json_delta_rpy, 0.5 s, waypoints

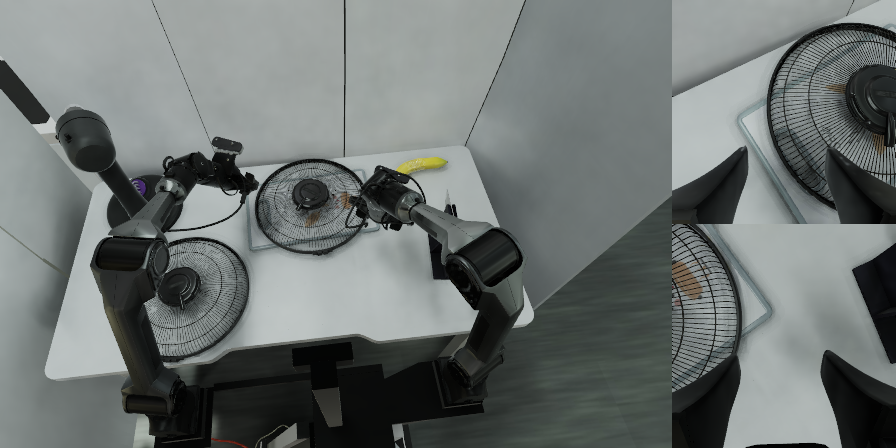R 357 -183 141, 28 -14 -95, -50 -87 -1, 60. L 510 155 145, 45 -33 -83, -50 -86 7, 59. Camera -145 -38 940, 53 -3 -85, -10 -99 -2

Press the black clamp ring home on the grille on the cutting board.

{"right": {"position": {"x": 2.2, "y": 1.8, "z": 4.0}, "rotation": {"roll": 0.4, "pitch": -0.4, "yaw": 0.1}}, "left": {"position": {"x": 2.0, "y": -0.2, "z": 2.0}, "rotation": {"roll": -0.3, "pitch": -0.4, "yaw": 0.4}, "grip": 0.60}}
